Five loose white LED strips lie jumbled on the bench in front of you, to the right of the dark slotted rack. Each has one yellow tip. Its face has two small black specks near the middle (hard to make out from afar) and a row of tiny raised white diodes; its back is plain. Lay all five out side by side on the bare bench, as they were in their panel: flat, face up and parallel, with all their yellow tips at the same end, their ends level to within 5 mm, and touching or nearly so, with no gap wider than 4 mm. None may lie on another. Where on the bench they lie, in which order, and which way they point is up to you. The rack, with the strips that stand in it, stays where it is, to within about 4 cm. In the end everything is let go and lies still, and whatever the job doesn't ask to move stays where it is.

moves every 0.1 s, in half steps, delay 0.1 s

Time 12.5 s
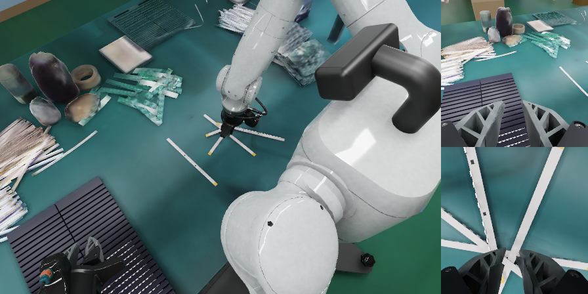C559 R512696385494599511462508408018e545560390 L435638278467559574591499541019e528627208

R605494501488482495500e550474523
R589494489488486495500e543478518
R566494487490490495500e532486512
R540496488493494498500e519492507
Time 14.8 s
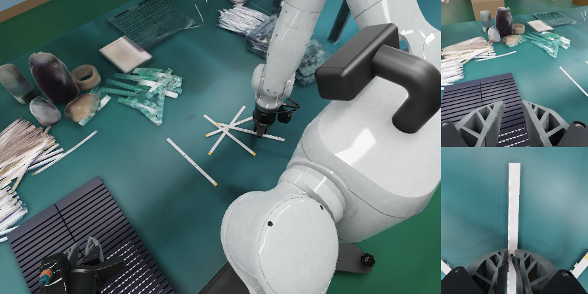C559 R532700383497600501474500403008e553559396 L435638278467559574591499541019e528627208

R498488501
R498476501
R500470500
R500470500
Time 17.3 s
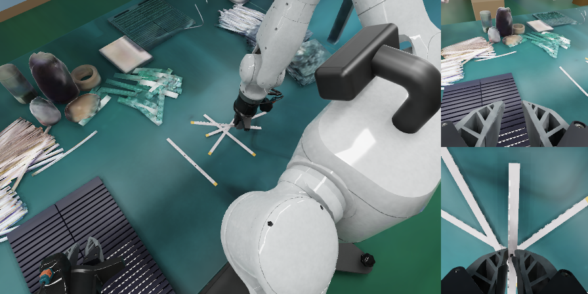C559 R507691383476597499514503401008e550554391 L435638278467559574591499541019e528627208

R411494474504448520493e470512484
R416494468505444517493e469514482
R419494457503440516493e469516482
R428496451505438514493e469518482
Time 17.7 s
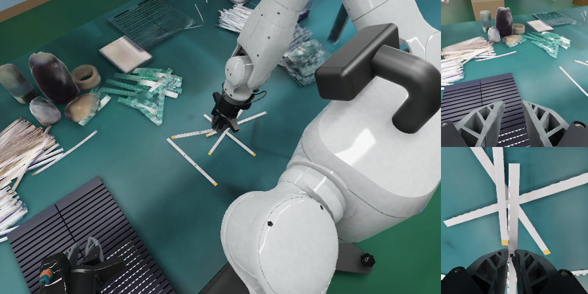C559 R490689376465593489552509415008e545557387 L435638278467559574591499541019e528627208

R438498445506436513493e467518481
R448500444506434510493e467518478
R460502445507432508493e467520478
R469506450508432506493e469520477
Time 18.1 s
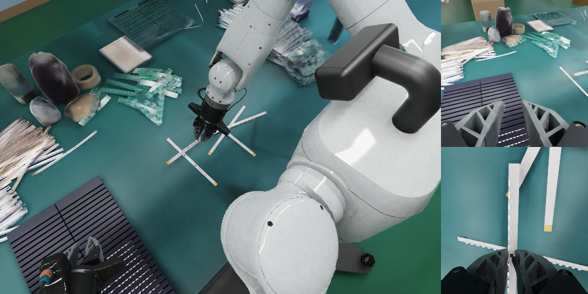C559 R480689365467591476585517450008e539560383 L435638278467559574591499541019e528627208

R477510456511434504493e469520477
R485514462514436501493e470522475
R489514470516436500493e473522476
R491514478516438497493e475522477
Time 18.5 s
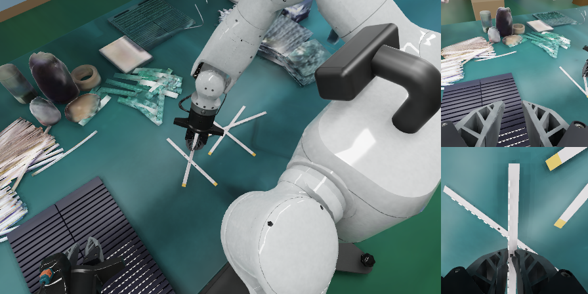C559 R478691357480594471598520497008e533564379 L435638278467559574591499541019e528627208

R492514488519442497493e476520476
R492514497520446498493e477520477
R493514501520450496493e480518477
R489512509520456496493e482518479
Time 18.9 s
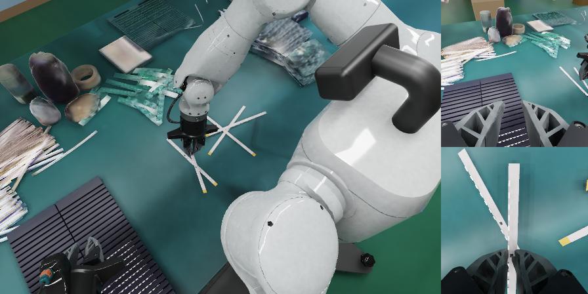C559 R477694357493598480591514538008e529568375 L435638278467559574591499541019e528627208

R486508512519460497493e484516479
R486506515519464497493e486514481
R485504513517468498493e488512484
R486502512516474500493e491510487
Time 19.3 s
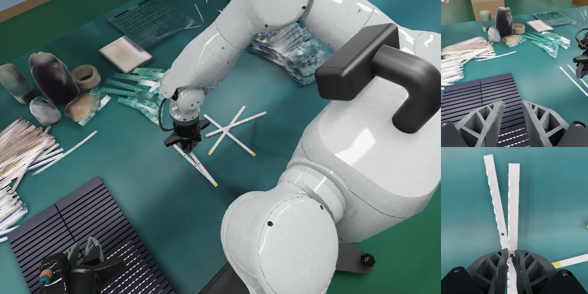C559 R475695361499600493578505563008e526570371 L435638278467559574591499541019e528627208

R488502511513480499493e492508488
R490500506510486499493e494508490
R493500504506492500493e496506495
R494502500e497504497
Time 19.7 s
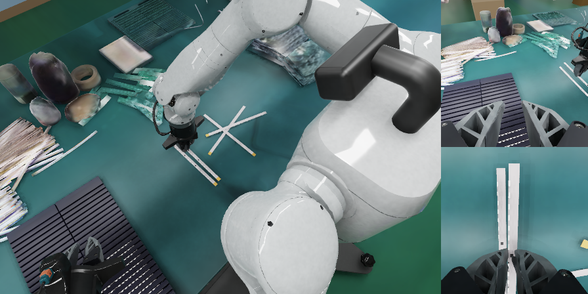C559 R473695363500600500571500571008e525571369 L435638278467559574591499541019e528627208

hold
hold
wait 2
R500504500
R500508500
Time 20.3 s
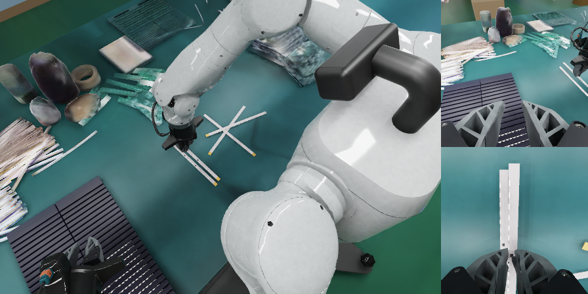C559 R473695362500600500571500571008e525572370 L435638278467559574591499541019e528627208

R500510500
R500510500e504518523
R498510501e505520527
R497508497
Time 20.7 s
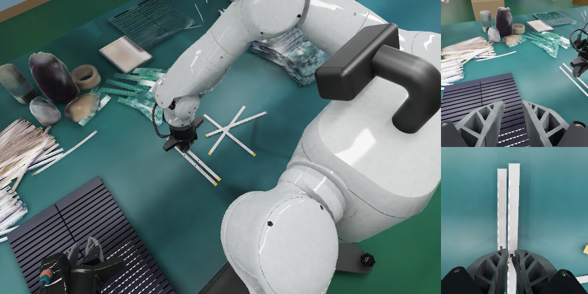C559 R473697363500600500570500571008e525574371 L435638278467559574591499541019e528627208

R499508498
R498508501
R498510501
R498510501
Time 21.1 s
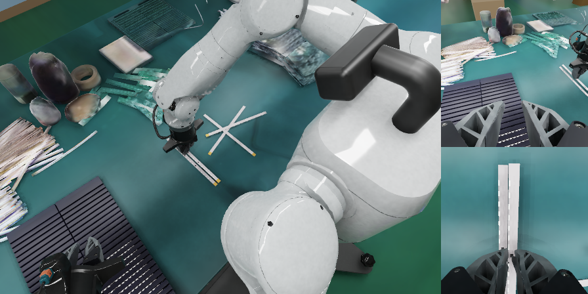C559 R473699362500600500570500571008e525576373 L435638278467559574591499541019e528627208

R498506501e501512510
Re502508509
hold
hold
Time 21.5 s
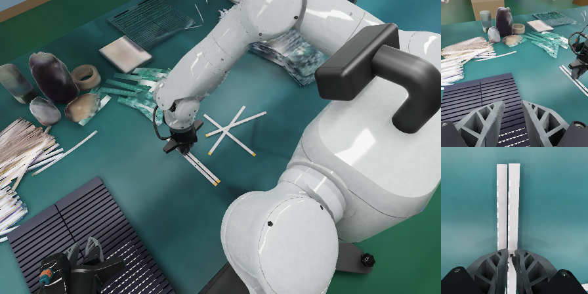C559 R473700362500600500570500571008e525577374 L435638278467559574591499541019e528627208

hold
R498500501500500500514
R500500500500500500511
R500500500499500498508
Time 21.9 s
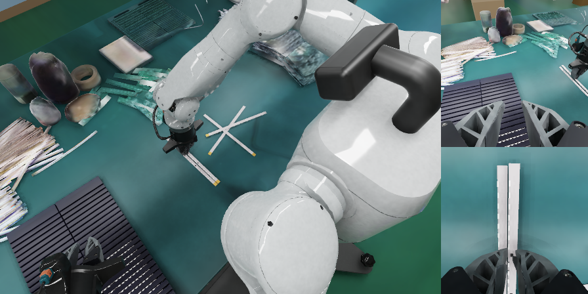C559 R473700363500600500570500571018e525577374 L435638278467559574591499541019e528627208

hold
hold
hold
R503488500
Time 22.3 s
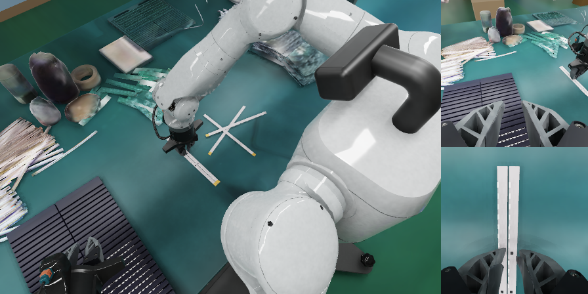C559 R473700363500600500570500571018e525577374 L435638278467559574591499541019e528627208

R503476500
R500468500
R498472501
R498486501
